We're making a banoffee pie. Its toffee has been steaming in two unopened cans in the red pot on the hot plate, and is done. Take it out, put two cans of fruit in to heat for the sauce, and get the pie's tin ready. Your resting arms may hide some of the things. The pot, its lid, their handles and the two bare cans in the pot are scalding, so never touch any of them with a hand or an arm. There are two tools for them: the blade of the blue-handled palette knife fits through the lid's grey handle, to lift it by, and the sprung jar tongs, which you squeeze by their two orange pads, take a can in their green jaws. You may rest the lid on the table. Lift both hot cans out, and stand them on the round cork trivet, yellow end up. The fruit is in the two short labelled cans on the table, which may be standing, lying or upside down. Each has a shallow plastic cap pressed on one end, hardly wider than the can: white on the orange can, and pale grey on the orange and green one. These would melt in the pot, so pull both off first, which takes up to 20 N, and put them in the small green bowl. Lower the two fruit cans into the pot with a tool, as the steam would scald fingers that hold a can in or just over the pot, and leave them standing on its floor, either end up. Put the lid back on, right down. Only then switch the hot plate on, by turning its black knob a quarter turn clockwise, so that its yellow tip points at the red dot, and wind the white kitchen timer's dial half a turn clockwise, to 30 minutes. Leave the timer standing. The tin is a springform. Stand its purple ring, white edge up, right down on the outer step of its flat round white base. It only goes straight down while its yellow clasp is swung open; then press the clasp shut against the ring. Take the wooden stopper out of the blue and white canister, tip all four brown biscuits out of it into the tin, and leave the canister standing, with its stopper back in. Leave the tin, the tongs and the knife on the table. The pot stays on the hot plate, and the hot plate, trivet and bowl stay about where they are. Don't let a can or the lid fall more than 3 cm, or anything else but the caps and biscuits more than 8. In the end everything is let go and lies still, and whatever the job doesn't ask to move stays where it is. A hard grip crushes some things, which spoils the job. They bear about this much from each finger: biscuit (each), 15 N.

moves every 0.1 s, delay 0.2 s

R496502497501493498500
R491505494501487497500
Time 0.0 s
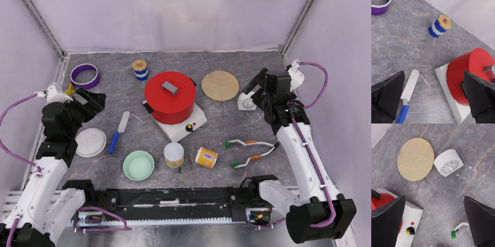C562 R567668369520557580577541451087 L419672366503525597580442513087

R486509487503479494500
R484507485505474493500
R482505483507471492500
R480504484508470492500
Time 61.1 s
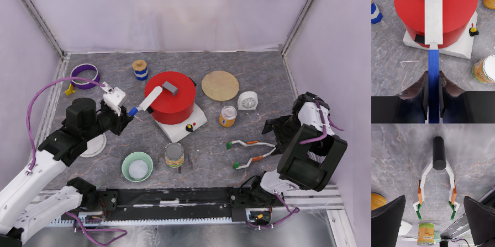C562 R585709338495600499517500402087 L454671350556542571578502438014

L499502500
L499502500
L498511499495499505490
L498519497491498509490
L500525496488498511490
L501527495487498512490
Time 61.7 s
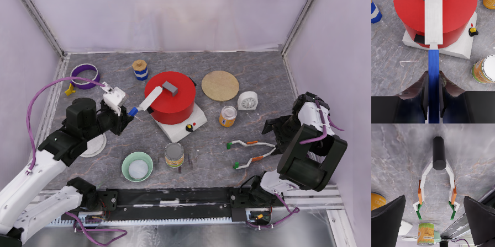C562 R585709338495600499517500402087 L455672350556543571578501438014

L499523496490498510490
L496515497493498507490
L495504498498498503490
L496500500
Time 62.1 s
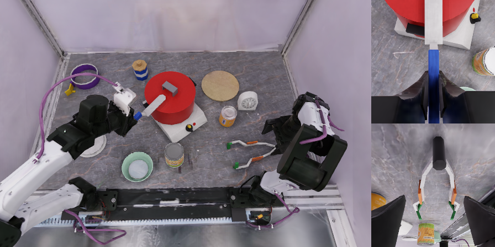C562 R585709338495600499517500402087 L457678349552556565578501437014

L501500506
L506500512
L514499520
L520499526
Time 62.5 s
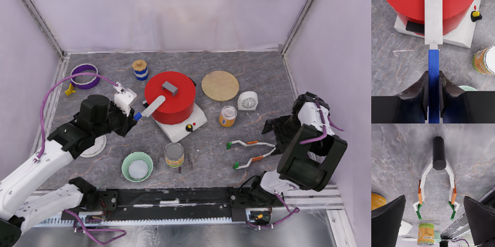C562 R585709338495600499517500402087 L457679350551557565578501437014

L523497530
L524496532503498499490
L524494532504498499490
L524494531504498499490
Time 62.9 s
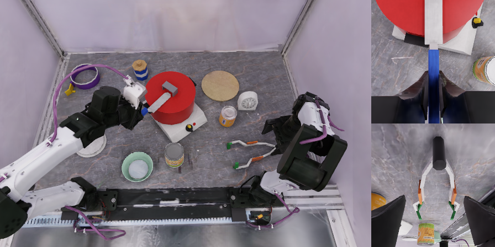C562 R585709338495600499517500402087 L462680356550560563578501437014

L517494523503499499490
L514494521503499499490
L511495517
L512496517
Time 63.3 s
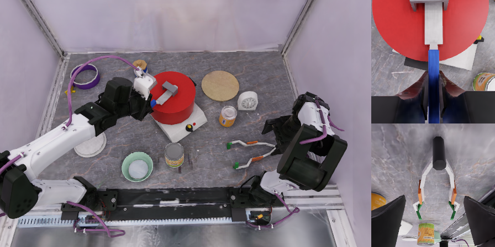C562 R585709338495600499517500402087 L469680364550559563578501437014

L511498516
L508499511
L506498510
L506497509
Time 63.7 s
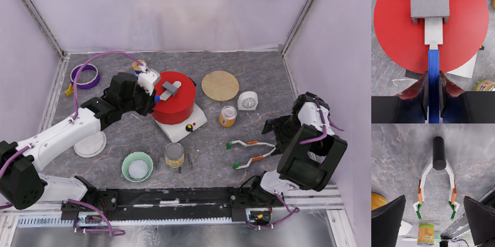C562 R585709338495600499517500402087 L472679369550558564578501437014

L507497510
L507498510
L506499509
L504499507
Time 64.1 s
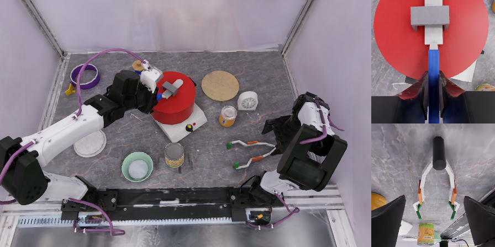C562 R585709338495600499517500402087 L474679371550558564578501437014

L502499505
L501499504
L501499503
L500499503
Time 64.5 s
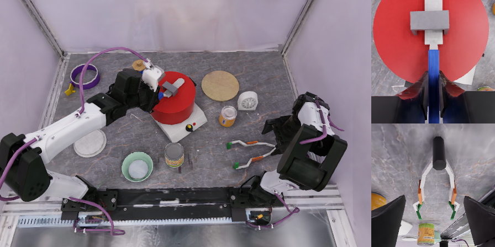C562 R585709338495600499517500402087 L475679372550558564578501437014

L500499503
L500499503
L500500502
hold
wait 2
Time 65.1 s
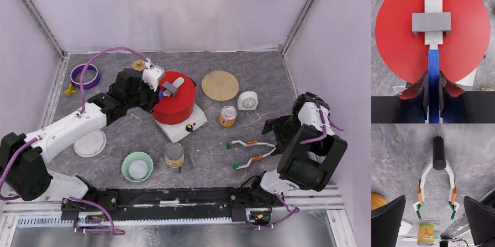C562 R585709338495600499517500402087 L475679373550558565579502438014

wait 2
L500494500502500498490
L501488500505500495490
L499481498507500494490
L497474495508500493490
L494467492505500495490
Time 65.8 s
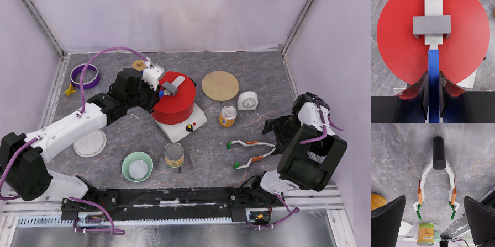C562 R585709338495600499517500402087 L476678373550555566579502438014

L494460493503500496490
L488457495503497497490
L482452497503494497490
L467466498504489496490
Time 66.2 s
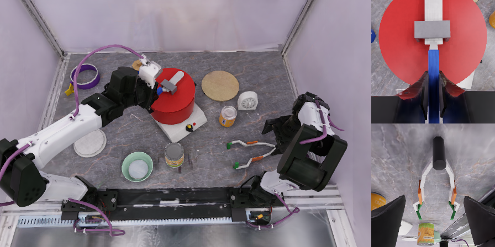C562 R585709338495600499517500402087 L475671372552552568579502439014

L454481499503484497490
L444493502502482498490
L439502504500480500490
L440506506499481500490
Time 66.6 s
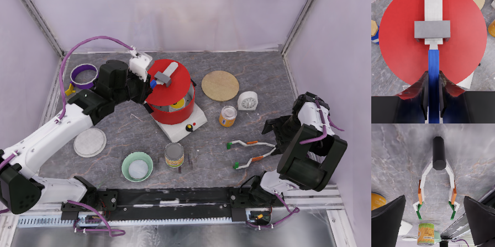C562 R585709338495600499517500402087 L468661372548548574583502445014

L442504507499482500490
L443502508500482500490
L444500510501482499490
L446505511502481499490
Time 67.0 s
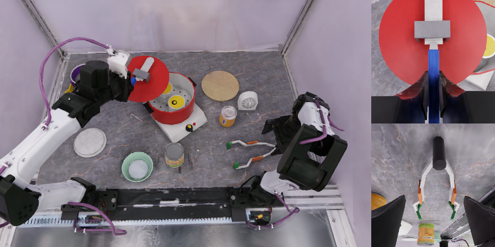C562 R585709338495600499517500402087 L451662375533548581592502462014

L447511511502480499490
L452521511503480499490
L458524513505481498490
L466529512507482498490
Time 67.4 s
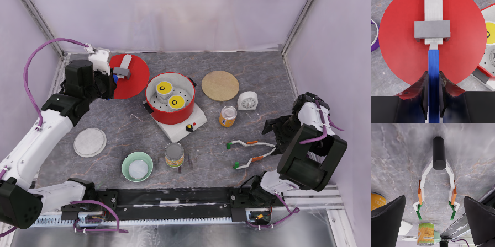C562 R585709338495600499517500402087 L435665378516550585598502480014

L472531512508484498490
L480534511508485498490
L483536510508486498490
L487538509507488498490
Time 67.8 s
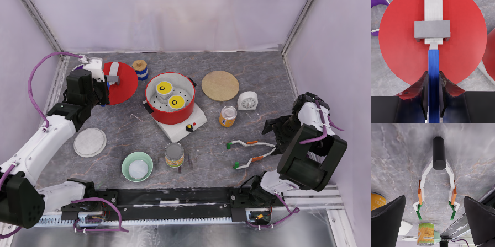C562 R585709338495600499517500402087 L426678379503551586600503495014

L489539507507489498490
L492535507506491498490
L494532506505492498490
L496526506504494498490
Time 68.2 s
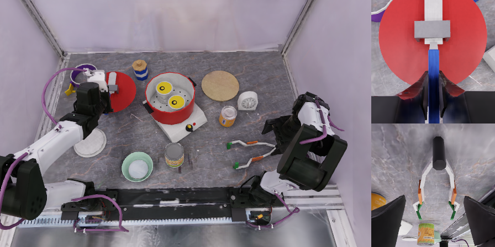C562 R585709338495600499517500402087 L423693379495552585600503504014

L498524505503496498490
L498523504501497498490
L498524503500498499490
L497522502499498499490
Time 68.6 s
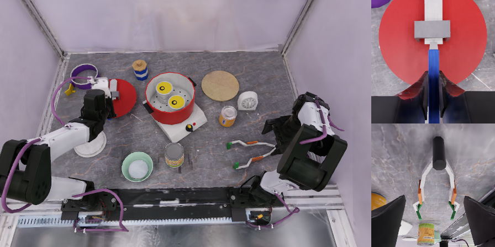C562 R585709338495600499517500402087 L422704380492554584600502508014

L496519500498498499490
L496514500498498499490
L495510500
L496509498
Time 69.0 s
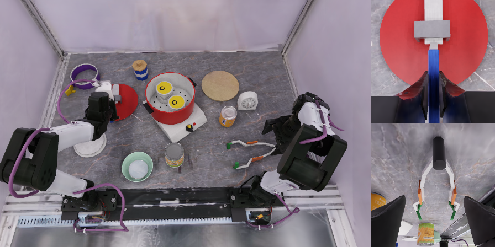C562 R585709338495600499517500402087 L423711381491557582600502509014

L496508497
L496506496
L495506495
L495507495
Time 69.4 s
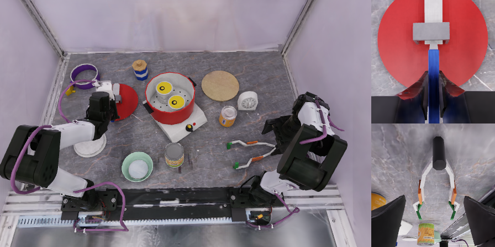C562 R585709338495600499517500402087 L423712382491556582600502509014

L496507494
L496507495
L496507494
L497507495
L499506495
L501503498
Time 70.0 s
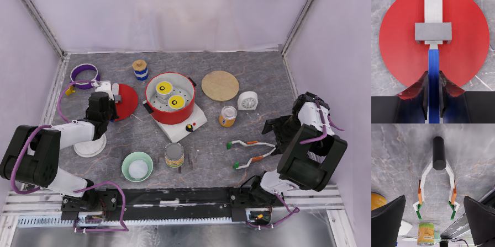C562 R585709338495600499517500402087 L422712382491556582599502510014

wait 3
R502505500501499500500
R503511500502499499500
R503520499
R503525499
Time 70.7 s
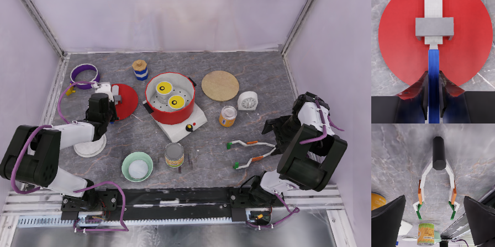C562 R585709338496600499518500402087 L422713381491557581599502510014

R504520501
R504519502
R504517503
R502517501
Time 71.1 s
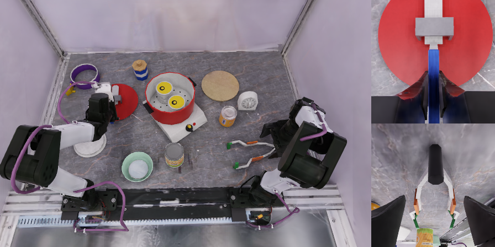C562 R584715337495600499518499402087 L422713381491557581599502510014

R502514501
R501511501
R500510500
R498510499
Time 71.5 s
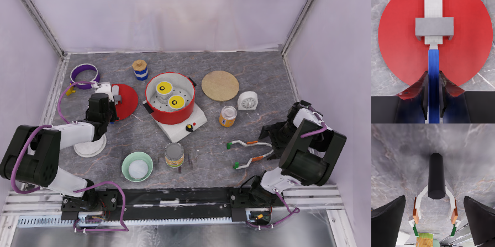C562 R584719337495600499518500402087 L422713381491557581599502510014

R498509498
R498508499499499500500
R498508498
R498507498
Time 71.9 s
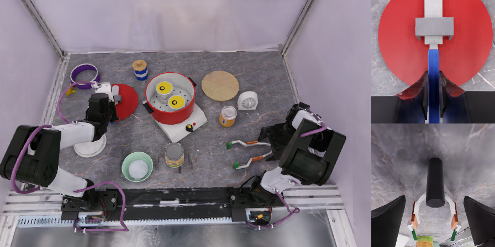C562 R584722336496600500518501402087 L422713381491557581599502510014

R498505498
R499503499
R499502500
R499502500
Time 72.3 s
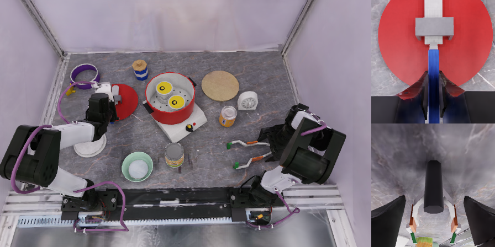C562 R584723336495600499518500402087 L422713381491557581599502510014

R499502499
hold
hold
hold
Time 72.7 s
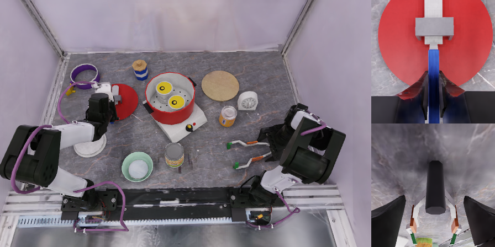C562 R584723336496600499518500402087 L422713381491557581599502510014

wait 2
R498500501
R497500501
R493500501
R491500500
R488500499
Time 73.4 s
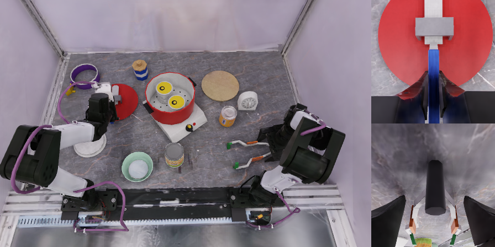C562 R583724336496600499519500402087 L422713381491557581599502510014

R488499499500502500500
R487497500
R486496500502503499500
R490495501502503499500
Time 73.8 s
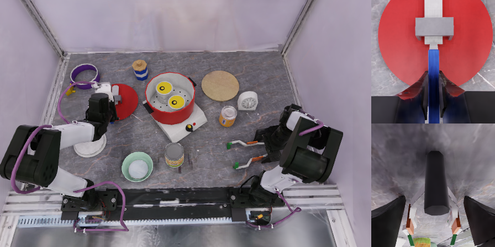C562 R579725335495600496520497402087 L422713381491557581599502510014

R491495501502503499500
R492496502502503500500
R491496501
R491496500
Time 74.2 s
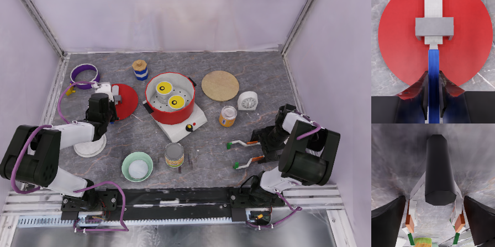C562 R576725335496600497519498402087 L422713381491557581599502510014

R491496500
R491495500503500500500
R491496500
R494496502
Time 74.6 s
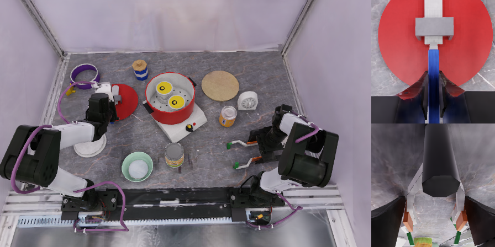C562 R573725334496600497518498402087 L422713381491557581599502510014

R497496503
R499496503
R499496502
R499496502
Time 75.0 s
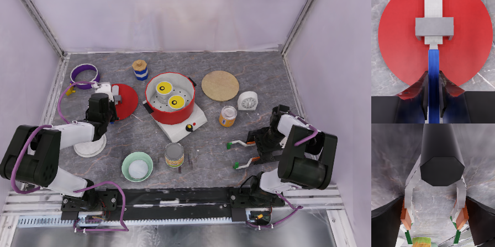C562 R572725334496600497519498402087 L422713381491557581599502510014

R499496502
R499496502
R499497502
R498499500
hold
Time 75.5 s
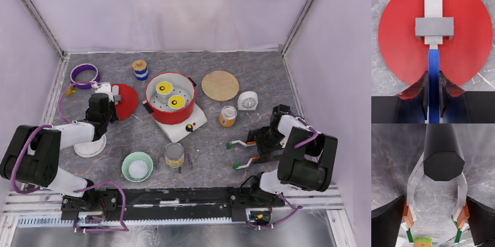C562 R572724334497600499519500402087 L422713381491557581599502510014

hold
hold
hold
hold
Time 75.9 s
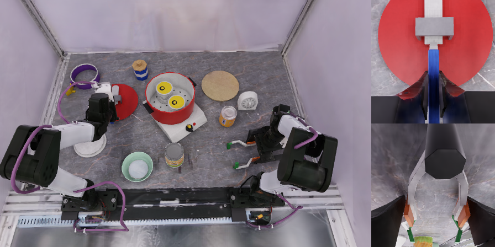C562 R572724334496600500518501402087 L422713381491557581599502510014

hold
R498500498498500501500
R497499497
R497499497
R498499498
R498500499
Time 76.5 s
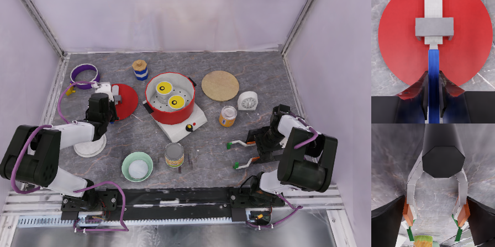C562 R571724334495600499518500402087 L422713381491557581599502510014

hold
hold
R499500500499499500479
R499500500499499500479
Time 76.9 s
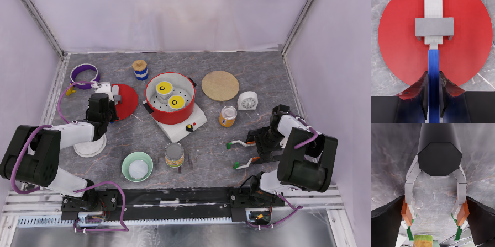C562 R571724334495600499518500402087 L422713381491557581599502510014

R500500500499500500484
hold
hold
hold
